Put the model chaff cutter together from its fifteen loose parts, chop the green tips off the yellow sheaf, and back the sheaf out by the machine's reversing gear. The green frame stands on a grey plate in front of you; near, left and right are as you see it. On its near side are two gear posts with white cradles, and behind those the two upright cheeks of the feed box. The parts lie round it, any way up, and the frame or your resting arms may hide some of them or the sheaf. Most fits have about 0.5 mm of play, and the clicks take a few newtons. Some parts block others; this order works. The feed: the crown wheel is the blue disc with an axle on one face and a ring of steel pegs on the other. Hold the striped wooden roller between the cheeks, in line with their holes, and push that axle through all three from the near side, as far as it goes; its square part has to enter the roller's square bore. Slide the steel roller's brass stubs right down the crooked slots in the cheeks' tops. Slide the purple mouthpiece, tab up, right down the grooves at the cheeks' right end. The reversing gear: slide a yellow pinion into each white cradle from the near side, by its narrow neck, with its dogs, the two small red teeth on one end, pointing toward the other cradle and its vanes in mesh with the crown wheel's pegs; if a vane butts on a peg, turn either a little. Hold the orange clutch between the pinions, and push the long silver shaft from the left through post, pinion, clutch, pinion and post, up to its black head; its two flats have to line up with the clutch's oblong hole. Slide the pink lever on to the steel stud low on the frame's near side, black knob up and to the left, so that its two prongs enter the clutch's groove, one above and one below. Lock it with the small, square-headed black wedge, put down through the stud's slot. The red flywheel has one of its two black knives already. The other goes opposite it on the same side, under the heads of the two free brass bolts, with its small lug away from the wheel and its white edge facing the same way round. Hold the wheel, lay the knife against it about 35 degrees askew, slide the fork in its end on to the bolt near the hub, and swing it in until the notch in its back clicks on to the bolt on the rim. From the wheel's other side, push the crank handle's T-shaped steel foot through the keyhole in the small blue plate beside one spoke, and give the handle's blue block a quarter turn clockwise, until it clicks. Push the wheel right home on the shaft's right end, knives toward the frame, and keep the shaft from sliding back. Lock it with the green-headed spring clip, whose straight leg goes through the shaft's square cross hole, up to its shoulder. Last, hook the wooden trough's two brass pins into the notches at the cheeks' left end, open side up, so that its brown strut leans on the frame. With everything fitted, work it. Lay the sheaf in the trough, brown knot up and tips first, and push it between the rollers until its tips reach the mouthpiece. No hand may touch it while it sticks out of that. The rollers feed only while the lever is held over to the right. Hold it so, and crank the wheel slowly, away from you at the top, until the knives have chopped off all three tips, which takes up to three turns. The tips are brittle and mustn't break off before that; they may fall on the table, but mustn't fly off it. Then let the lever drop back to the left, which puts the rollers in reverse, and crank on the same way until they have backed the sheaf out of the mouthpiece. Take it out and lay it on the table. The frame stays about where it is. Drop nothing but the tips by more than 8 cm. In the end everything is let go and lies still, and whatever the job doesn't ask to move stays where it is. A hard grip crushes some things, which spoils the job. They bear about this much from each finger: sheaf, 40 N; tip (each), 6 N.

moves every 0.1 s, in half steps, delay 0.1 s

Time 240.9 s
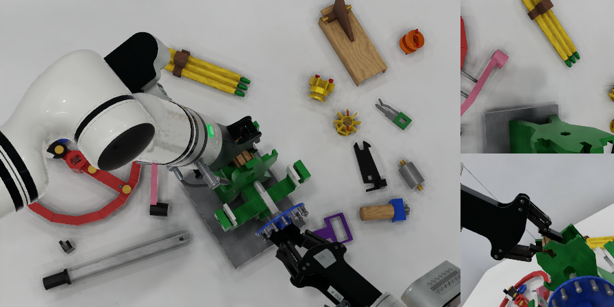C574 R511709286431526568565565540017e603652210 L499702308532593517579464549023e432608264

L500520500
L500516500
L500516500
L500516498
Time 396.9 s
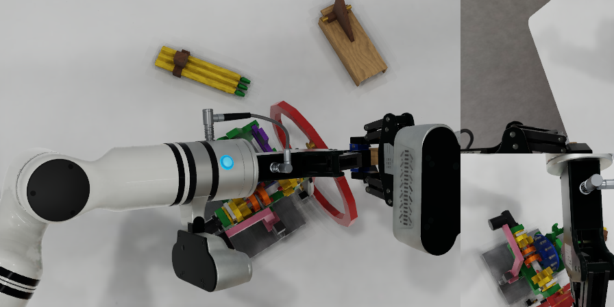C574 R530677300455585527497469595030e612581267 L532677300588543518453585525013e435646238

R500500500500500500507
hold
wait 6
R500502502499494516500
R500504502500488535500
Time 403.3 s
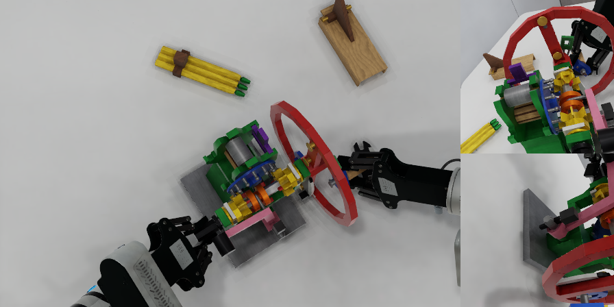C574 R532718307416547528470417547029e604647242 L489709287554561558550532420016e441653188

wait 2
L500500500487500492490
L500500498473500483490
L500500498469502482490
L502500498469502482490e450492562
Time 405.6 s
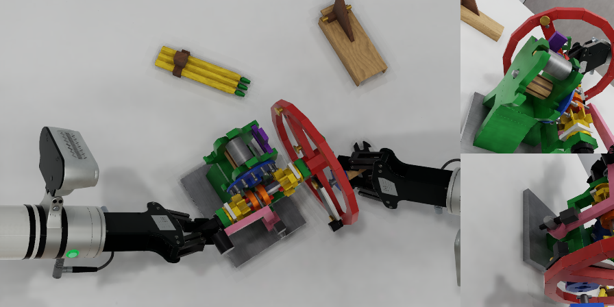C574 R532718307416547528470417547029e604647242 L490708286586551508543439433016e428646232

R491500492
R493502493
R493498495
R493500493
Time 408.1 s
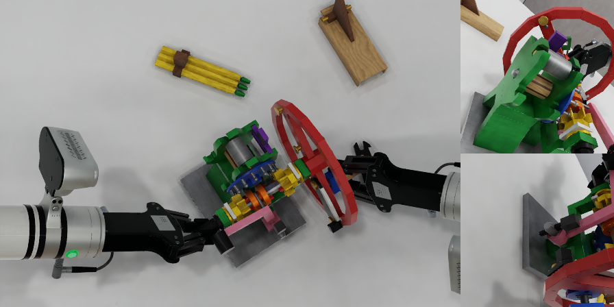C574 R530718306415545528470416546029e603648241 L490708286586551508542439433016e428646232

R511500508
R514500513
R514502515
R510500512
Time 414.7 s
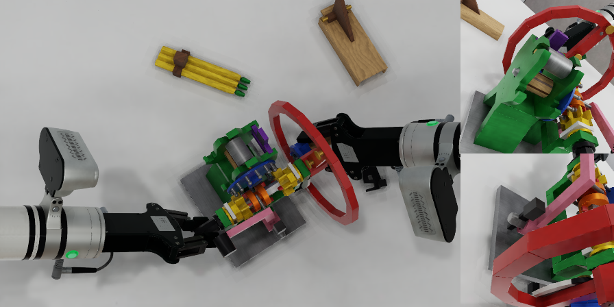C574 R521719316423562516460434564029e597640258 L490709286585551508543439433026e428646232

R492488509
R495494503
R497494504
R497494504
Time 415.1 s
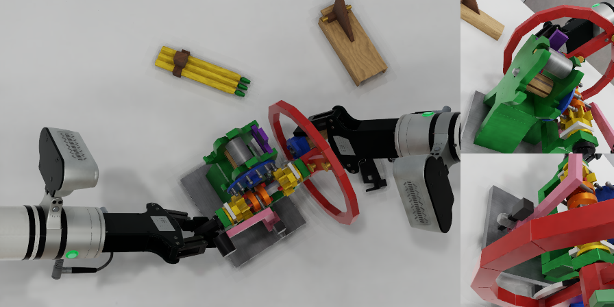C574 R520718317424563516459434563029e596639260 L490709286585551508543439433026e428646232

R497494504
R498496502
R498496502
hold
hold
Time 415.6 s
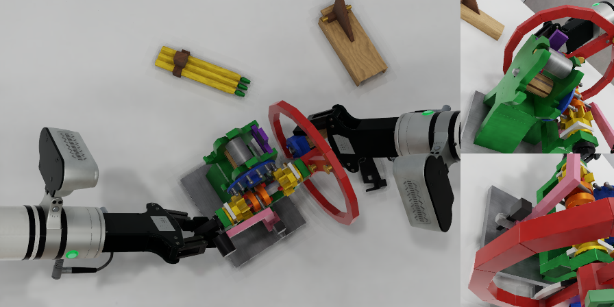C574 R520718317424562516459434563029e596639260 L490709286585551508543439433026e428646232

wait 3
R498500500500500502514
R498500500500500502506
hold
R509506506
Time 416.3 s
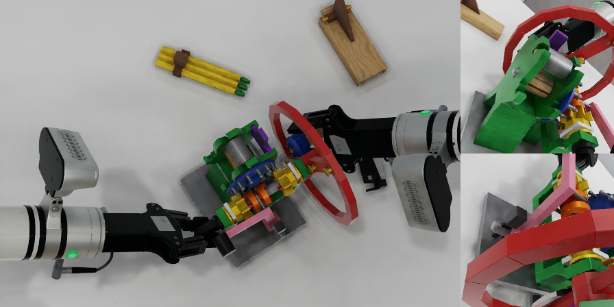C574 R518717317422561515460433563036e596639260 L490709286585551508543439433026e428646232

R509506504
R508504503
R506502503
R504502501
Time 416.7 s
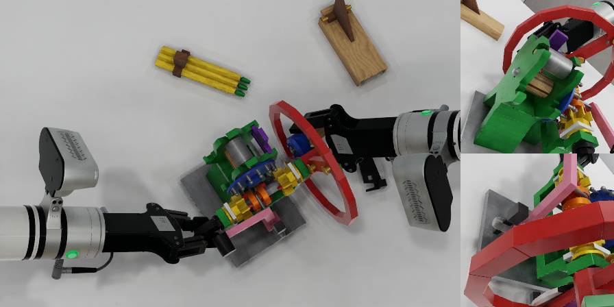C574 R519717317423562516460434563035e596639260 L490709286585551508543439433026e428646232

hold
hold
hold
hold
R515488497 L484490499
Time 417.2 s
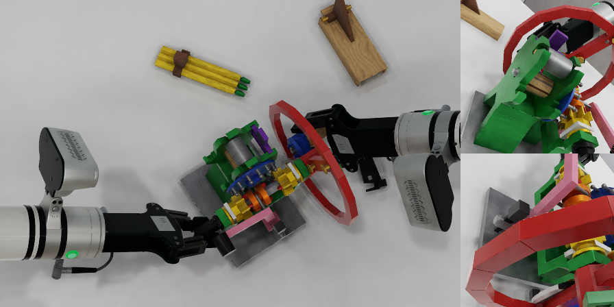C574 R520717317423562516460434563035e597638260 L490709286585551508543439433026e427645231

R530476493 L468480498
R544478492504488487500 L461468503507494505500
R547484488507476473500 L466458506515488509500
R542486491513462462500 L476448508532480514500
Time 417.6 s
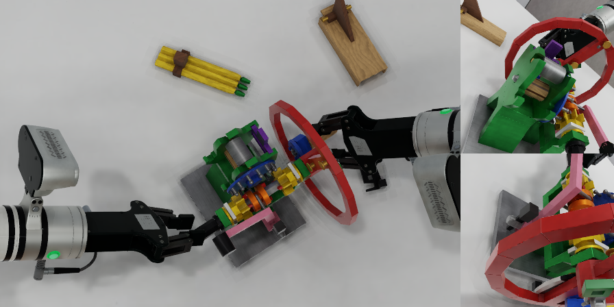C574 R527714315428568511449437559035e602633262 L485702286584553514546444432026e424645225

R540490493517452454500 L484442509544474516500
R538492493517450450500 L495464495512496502500
R536490494517450452500 L501492484474518487500
R534490492517450452500 L501500496468520488500
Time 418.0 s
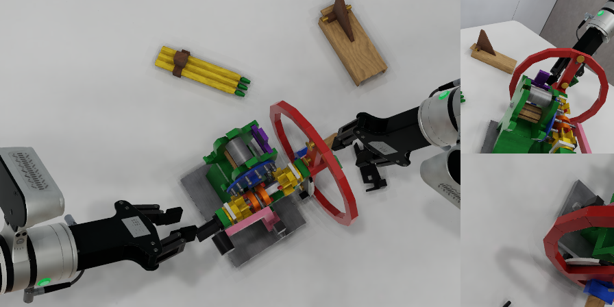C574 R536714312454589498415456529035e600620271 L483695285583552520549449430026e422646215

R534492492515450452500 L502498502473516493500
R530490491515448452481 L502500500486510497500
R532492492515450452481
R520494489513458462488
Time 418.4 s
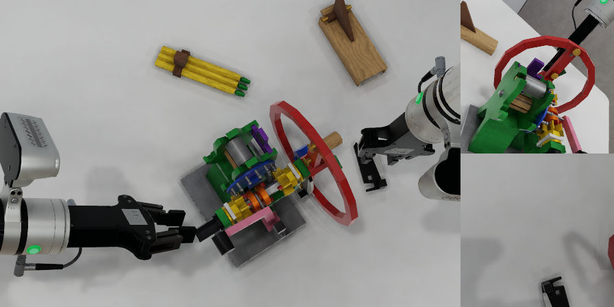C574 R545713310489599498401489492019e591611278 L484695285586551508542439433026e421642228

R514494492509468471500
R503496494504484487500
R496498499
hold
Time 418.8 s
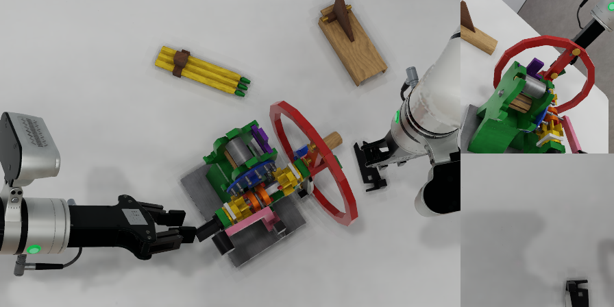C574 R547713309501600502402502479017e586608280 L484695285586551508542439433026e421642228

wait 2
R501520494
R504542487
R506552479
R503546482
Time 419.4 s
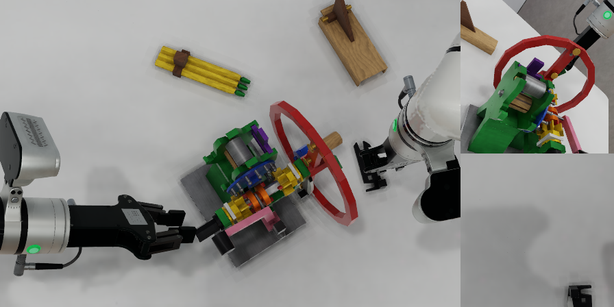C574 R547719307502600502402502479017e585611279 L484695285585551508542439433026e421642228

R503538486
R502526490
R501522494
R500520498
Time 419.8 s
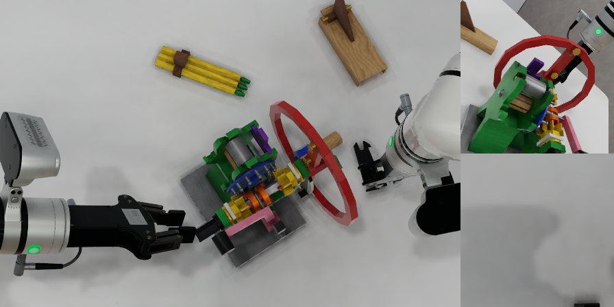C574 R547725306501600502402502479017e585615278 L484695285585551508542439433026e421642228

R503520496
R501518496e498524491
R500514498e499524492
R501516494
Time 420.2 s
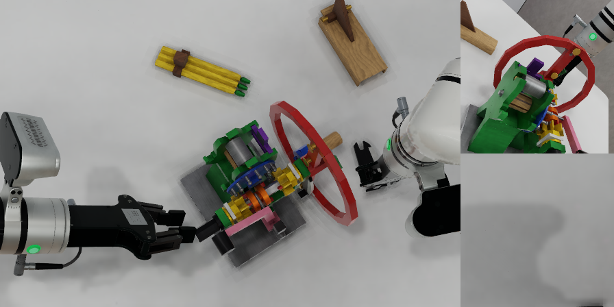C574 R547728306501600502402502479017e584618277 L484695285585551508542439433026e421642228

R503518496
R500514498
R503508496500500500483
R501504496500500500483
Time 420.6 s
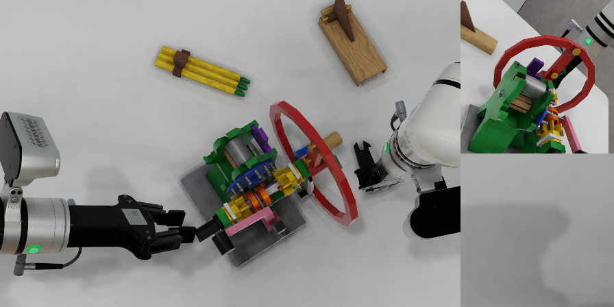C574 R548730306501600502402502479008e583620277 L484695285585551508542439433026e421642228

R500502498498500500492
R500502498498500500492
R500502498500502500492
hold
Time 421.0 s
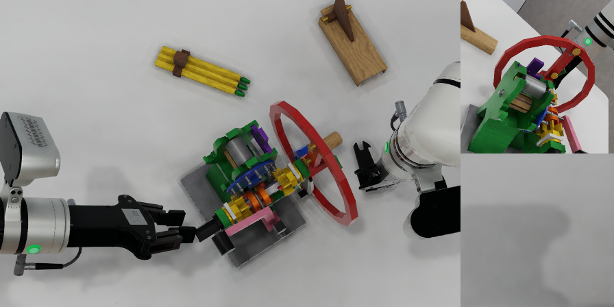C574 R548730306502600502402502479008e583620277 L484695285585551508542439433026e421642228

hold
hold
hold
R500474498 L512494502500488500487
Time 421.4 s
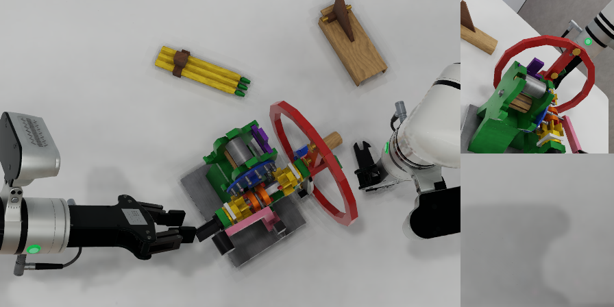C574 R548730306502600502402502479008e585619277 L484695285585551508542439433026e421643225

R501448496 L524488504502478500487
R494410501505496505492 L540480501506464501491
R488388500510492512492 L550474503506452503500
R486376499511490516492 L558468503508448501500
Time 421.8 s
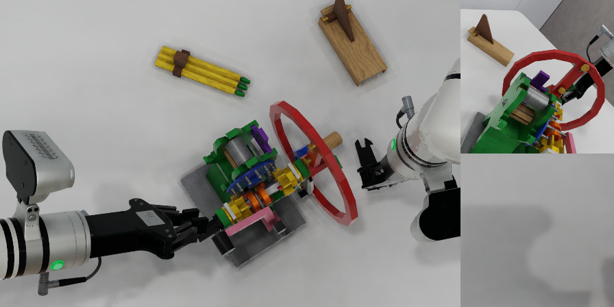C574 R545715303496600504403497477008e591610278 L491691287580553529559441445012e425648211

R488374498513490517492 L558466505508448501500
R475376493516490521492 L546470504506458499500
R466382486518486526492 L533474506506468499500
R446406474522480537492 L515486505504482501500
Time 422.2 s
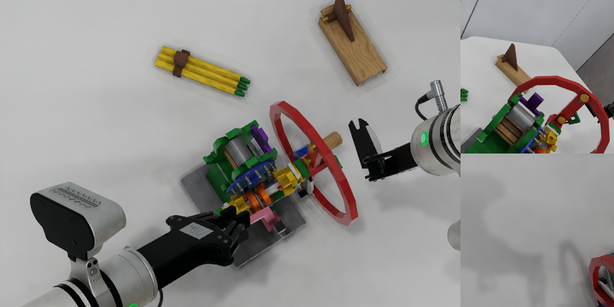C574 R538690301479597513407484467008e605598274 L500687287566553553574444464012e436653194

R431428465527478544492 L506490501
R430470459527476550492
R434504461527472552492
R435544456528480548492
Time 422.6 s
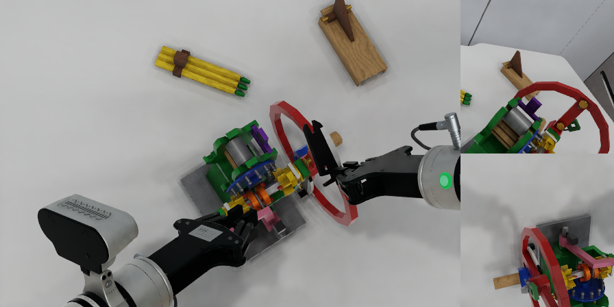C574 R523681295444579525425465444008e617604262 L501686287565553555575444465012e441654191

R423564453530486548492
R430562449522494535492
R449552466514504523492
R469524482506504513492
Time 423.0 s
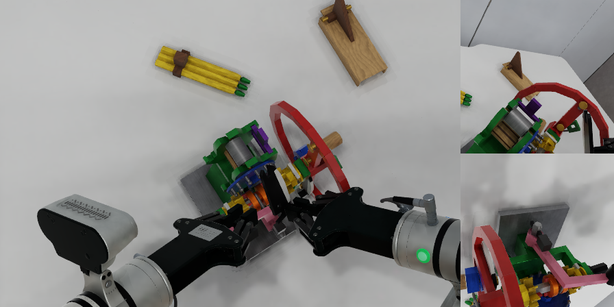C574 R510692288425557534439461431008e621628246 L501686287565552555575444465012e441654191

R491510492
hold
hold
hold
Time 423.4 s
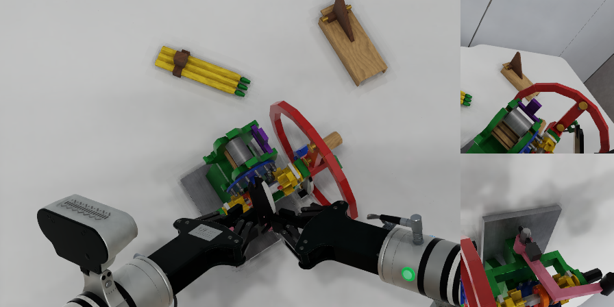C574 R509694287425556535439459432008e620634241 L501685287565552555575444465012e441654191

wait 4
L510508510500498500500
L519516518498496502500
L521514516
L520510514500498502500
L514510511
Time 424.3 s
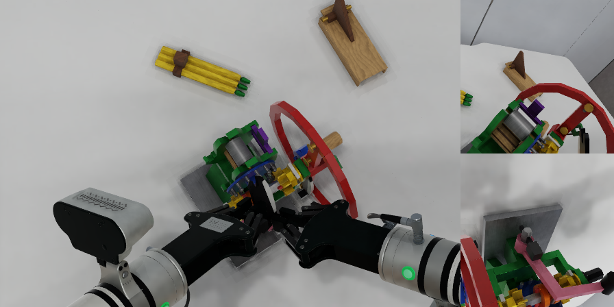C574 R509694287425556535438459432008e620634241 L504689291562554557577445468012e445656193

L513508508
L511508508500498500500
L509504506
L509504506
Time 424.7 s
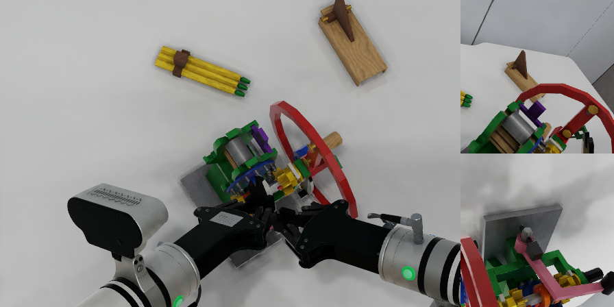C574 R509694287425556535438459432008e620634241 L506690292562554557577445468012e447657194

L507508507
L507506507
L503504505500500500488
L502502500500500500488
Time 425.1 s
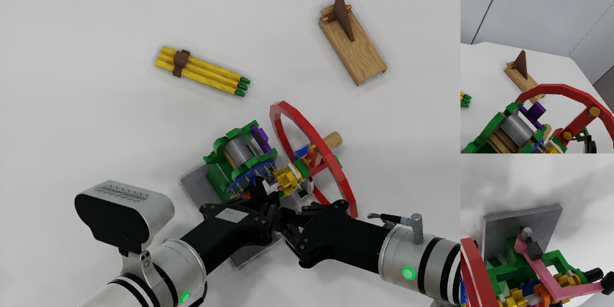C574 R509694287425556535439459432008e620634241 L507691293562554557577445469004e448657194

hold
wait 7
R500500500500500500514
R500500500500500500509
R500500500500500500506
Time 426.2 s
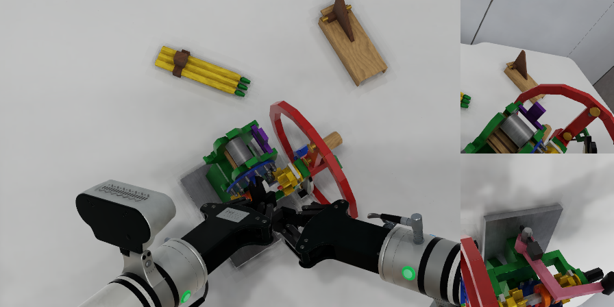C574 R509694287425556535438459432017e620634240 L507691293562554557577445469004e449657194

hold
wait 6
R518486491
R538470483
R531468487491508480500 L498498502508508512497
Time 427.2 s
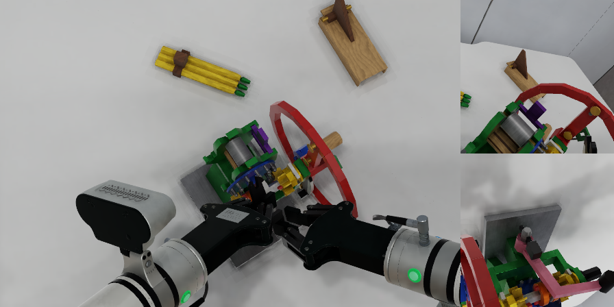C574 R512691286425555535439459432017e619633243 L507691293562554557577445469004e448657195

R515472495481516460500 L496496501516514523497
R485464495481520450500 L491494502526524537497
R474468499484524442500 L487492502532532549497
R463462501496502446500e302482651 L487492504535534551497
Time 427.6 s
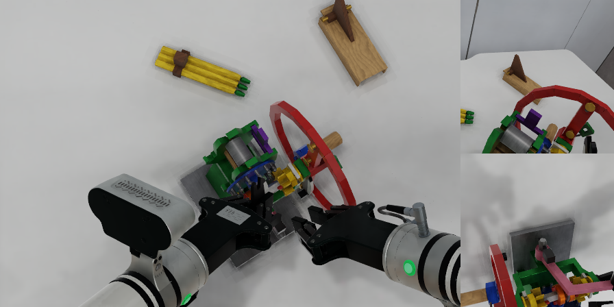C574 R516688287454581535416474452017e608632256 L506690293557559557581472449004e445657197

R456454498504476454500e335448612 L489492502537534552497
R464466497511454486500 L487492502535534551497
R479480502515440509500 L487490504535534551497
R499490506516446523500 L487490504537534552497
